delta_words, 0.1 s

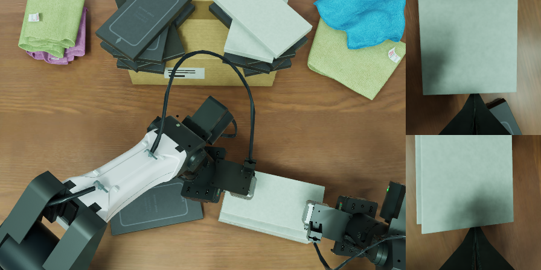R 238 828 145, -32 83 46, 22 -40 89, 0. L 34 835 194, 39 91 -15, -27 -4 -96, 0. Camera 904, 0 94 35, 100 0 0

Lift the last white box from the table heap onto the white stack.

R left 18 near 7 ccw 2 tipleft 5 L right 9 up 13 near 9 tipaway 1 tipright 4
